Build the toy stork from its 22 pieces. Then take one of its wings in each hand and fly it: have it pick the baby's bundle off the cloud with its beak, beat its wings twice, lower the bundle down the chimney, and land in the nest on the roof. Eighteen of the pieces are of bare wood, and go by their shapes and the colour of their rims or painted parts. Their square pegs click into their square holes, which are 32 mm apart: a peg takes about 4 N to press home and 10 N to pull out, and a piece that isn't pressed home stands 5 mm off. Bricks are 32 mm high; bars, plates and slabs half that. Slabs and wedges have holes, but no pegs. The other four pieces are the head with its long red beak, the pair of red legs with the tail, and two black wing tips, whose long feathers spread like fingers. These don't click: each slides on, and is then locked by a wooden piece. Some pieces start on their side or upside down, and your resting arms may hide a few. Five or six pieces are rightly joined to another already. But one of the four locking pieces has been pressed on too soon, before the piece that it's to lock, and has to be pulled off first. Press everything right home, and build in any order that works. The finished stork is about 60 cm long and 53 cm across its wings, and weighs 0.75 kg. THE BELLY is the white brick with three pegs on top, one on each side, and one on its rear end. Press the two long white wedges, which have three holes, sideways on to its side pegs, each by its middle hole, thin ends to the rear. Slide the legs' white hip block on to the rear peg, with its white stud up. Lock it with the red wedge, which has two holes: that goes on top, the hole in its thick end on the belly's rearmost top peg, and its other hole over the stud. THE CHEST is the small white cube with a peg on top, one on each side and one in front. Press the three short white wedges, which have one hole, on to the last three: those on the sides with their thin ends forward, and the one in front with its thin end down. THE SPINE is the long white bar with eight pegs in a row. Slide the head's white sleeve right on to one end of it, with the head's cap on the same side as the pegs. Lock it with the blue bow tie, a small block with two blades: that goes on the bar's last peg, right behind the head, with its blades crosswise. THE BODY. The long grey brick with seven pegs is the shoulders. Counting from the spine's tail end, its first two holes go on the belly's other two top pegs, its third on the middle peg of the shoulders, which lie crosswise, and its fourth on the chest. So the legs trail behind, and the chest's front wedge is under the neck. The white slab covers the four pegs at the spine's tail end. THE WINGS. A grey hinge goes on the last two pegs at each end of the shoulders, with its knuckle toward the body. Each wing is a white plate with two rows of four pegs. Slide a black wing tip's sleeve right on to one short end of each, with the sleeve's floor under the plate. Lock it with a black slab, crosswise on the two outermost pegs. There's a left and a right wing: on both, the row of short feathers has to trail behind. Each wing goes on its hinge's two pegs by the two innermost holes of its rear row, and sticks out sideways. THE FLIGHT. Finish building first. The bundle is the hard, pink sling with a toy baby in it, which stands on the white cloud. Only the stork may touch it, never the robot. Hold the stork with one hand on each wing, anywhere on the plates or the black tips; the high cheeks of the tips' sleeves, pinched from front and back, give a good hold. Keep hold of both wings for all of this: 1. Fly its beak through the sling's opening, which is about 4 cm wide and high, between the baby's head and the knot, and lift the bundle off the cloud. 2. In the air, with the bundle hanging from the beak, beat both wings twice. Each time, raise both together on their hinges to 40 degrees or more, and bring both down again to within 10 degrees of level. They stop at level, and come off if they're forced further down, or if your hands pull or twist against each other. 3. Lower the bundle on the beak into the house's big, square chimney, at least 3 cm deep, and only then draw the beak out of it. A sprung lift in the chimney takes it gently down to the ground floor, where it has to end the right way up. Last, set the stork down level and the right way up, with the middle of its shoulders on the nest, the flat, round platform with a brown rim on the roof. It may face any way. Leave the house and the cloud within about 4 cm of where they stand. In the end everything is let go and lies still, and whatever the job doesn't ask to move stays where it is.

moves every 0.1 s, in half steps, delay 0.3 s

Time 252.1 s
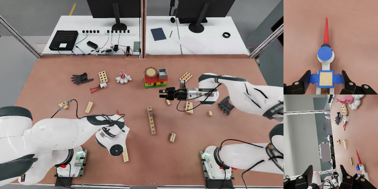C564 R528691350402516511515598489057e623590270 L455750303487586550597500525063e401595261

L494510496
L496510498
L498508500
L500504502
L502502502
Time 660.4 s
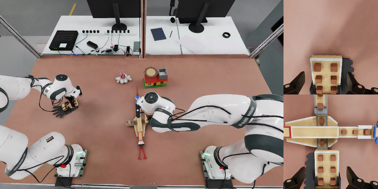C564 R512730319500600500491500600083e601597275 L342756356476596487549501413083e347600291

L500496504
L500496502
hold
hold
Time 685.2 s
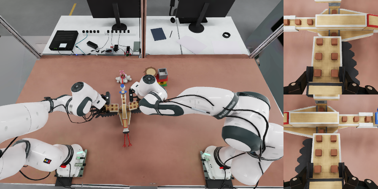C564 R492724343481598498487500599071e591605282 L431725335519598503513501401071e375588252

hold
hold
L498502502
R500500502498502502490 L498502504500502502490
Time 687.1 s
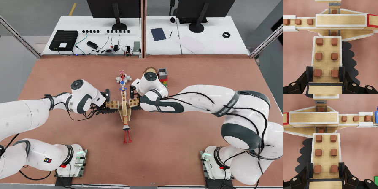C564 R492723348479598500488497599071e592606283 L431723341519598506514504401071e375588254

R492510522 L492514528494504502490
R492510522 L492514526494504502490
R492510520 L492514524494504502490
R492510516 L492514522494504504490
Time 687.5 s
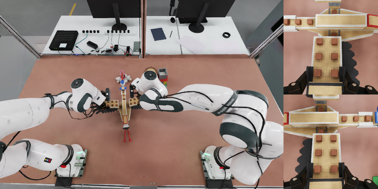C564 R492723350479598500488497599071e591606284 L431723342519598506513504401071e376588256

R492510514 L492514520494504504490
R492510512 L492514518494502502490
R492510510 L492514516494502502490
R492508508 L492512514494502502490
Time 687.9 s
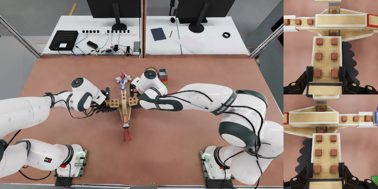C564 R492723351479598500488498599071e591607285 L431724344519598506513504401071e376588257

R496504506 L496512514494502502490
L498508510494502502490
L500504504
R502494496 L502500500
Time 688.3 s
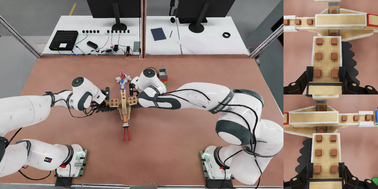C564 R491724353479598498488500599071e589609287 L430724345518598505513503401071e376588258

R500494494
R498494494 L500498496
R498494494 L500498496
R498494494 L500498496
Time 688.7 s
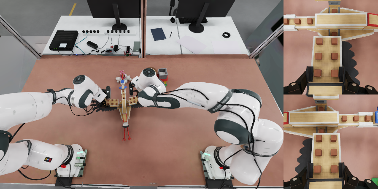C564 R491725354480598497488500599071e589609287 L430726346518598503513501401071e377588262

R498494494 L500498496
R498494494 L500496496
R500494494 L500496498
R500496496 L500496498
L500496498
L500496498
R502502498 L500496498
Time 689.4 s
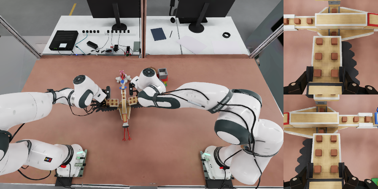C564 R491725353480598497488500599071e589609287 L430726346518598502512500401071e377588262

R502502498
R502502498
R502504498
R502504500
R504504500
R504504500
R504504502
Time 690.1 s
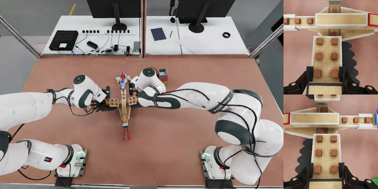C564 R491724353479598497488500599071e589609287 L430725346518598503512501401071e376588261

R504504502
R502502502
hold
hold
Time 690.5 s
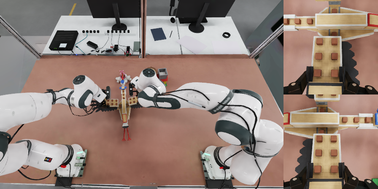C564 R491724352479598497488500599071e589609286 L430725346517598503512501401071e376588261

hold
R502500506 L498502502
R502502508 L496502504
R500502516502500502490 L496502510
R500502522 L494502516
R498502528 L494500526
R496500534 L492500534
R494500542 L492500542
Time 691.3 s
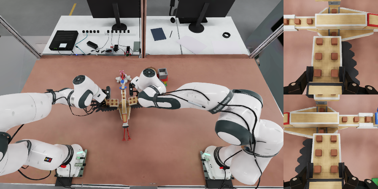C564 R491724353479598498488500599071e589609286 L430725346517598503512501401071e376588261

R492500546 L490502548
R490498546498500504490 L490500548500500498490
R490498542498500506490 L490502544500500494490
R490492536498500512490 L492496538500502488490
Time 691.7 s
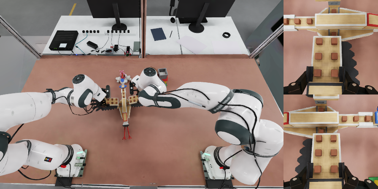C564 R491723356478598499488498599071e589609287 L430724348518598504513502401071e376588261

R490484530498498518490 L496490532500502482490
R488474524500498528490 L500480526504500472490
R488462516500498536490 L506468520508502466490
R488450506502500544490 L510454512512502458490
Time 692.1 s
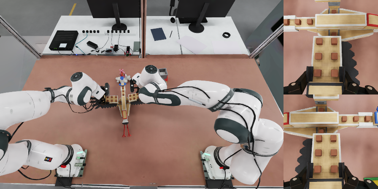C564 R491722359475597499488498599071e590609288 L429722352521598506512503401071e376588261

R488438498502498550490 L514446504516502454490
R486430492504498554490 L518440498518502450490
R486426490504498556490 L520436496518504446490
R488432490502498554490 L518438498516504448490
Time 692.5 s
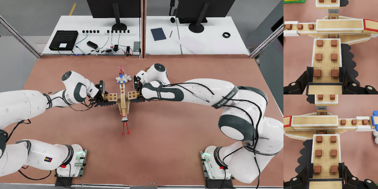C564 R490719363459591499488496599071e594607290 L428718355538592508512504401071e374588260

R490438494502498550490 L516442500514504450490
R494448500502498540490 L508454504510504458490
R498458506502498532490 L504466506508502466490
R500466508500498530490 L500478508506502468490
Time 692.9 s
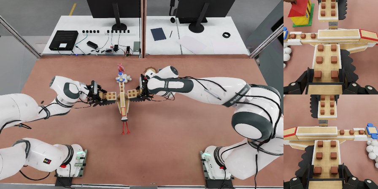C564 R489711361435576499488492599071e602603290 L429711354560579515512509401071e370588254

R502472508498496532490 L496488508506502468490
R502474510496496530490 L494494508504500470490
R502476514496496528490 L492500510502500474490
R502480518498498522490 L486506516502498480490
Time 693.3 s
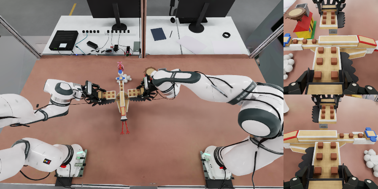C564 R490708361424564498489489599071e607602292 L429706353573567516511511401071e367588252

R502484520498500518490 L484512520502498486490
R502488522500500512490 L482514520502496492490
R502490522500502508490 L482514522502496494490
R502490524500502506490 L482514522
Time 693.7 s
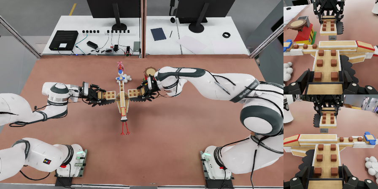C564 R490706359417555495487489599071e610602293 L430704352581557515511511401071e366588253

R502488524500502506490 L482512522
R502488524500502506490 L482512522
R502488524500502506490 L482512522
R502488524500502506490 L482512522
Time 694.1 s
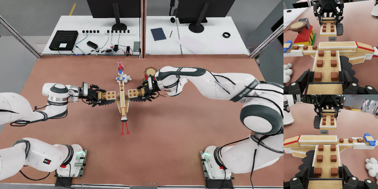C564 R490706359416554495487489599071e610602293 L430704352582555515511511401071e366588254

R502488524500502506490 L482512522
R502488524500502506490 L482512522
R502488524500502506490 L482512522
R502488524500502506490 L482512522
R502488524500502506490 L482512522
R502488524500502506490 L482512522
R496482524500502498490 L488504524
R490476522502504488490 L494496524500494496490
R486470522502504478490 L498490524498494506490
R484464520504506470490 L500484524498492516490
R480454518506508460490 L508476524496490534490
R476450514506510454490 L512464522494490546490
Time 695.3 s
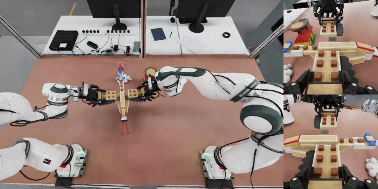C564 R490706359417556495486489598071e609602293 L430704352582555515511511401071e366588254

R474448514508512448490 L518456522494490554490
R470448514510512448490 L522452520496488556490
R468452514510510448490 L524458522496488556490
R466458514508510446490 L526464522496488556490
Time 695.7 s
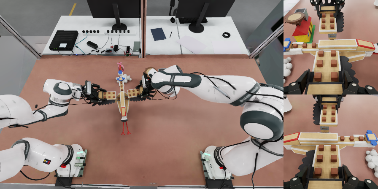C564 R488703359432573497486491599071e606601289 L432703352572568514510510401071e366588250

R464464518508510446490 L528472526496488554490
R460468522508510446490 L530474530496488554490
R458482524508510450490 L526480530494490546490
R458494528508508456490 L524482532494490540490
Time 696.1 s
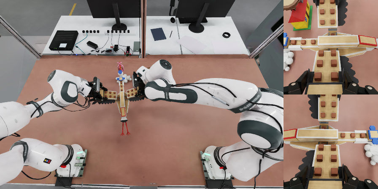C564 R486697357455589503486490599071e601600283 L435697351547587514510511401071e369588242

R462502530506508464490 L520488536494492528490
R468506530506508472490 L520494538494494522490
R476506530504508482490 L518498536496494512490
R482504528506506488490 L516500534496496506490
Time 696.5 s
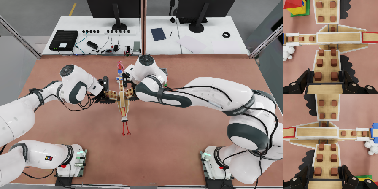C564 R482693356477597506486490598071e594604283 L438694350523596515511512401071e374589240

R486500524506506492490 L516498530
R488498522506506494490 L516498528
R490496520506506494490 L516496526
R488498518504504496490 L516496524
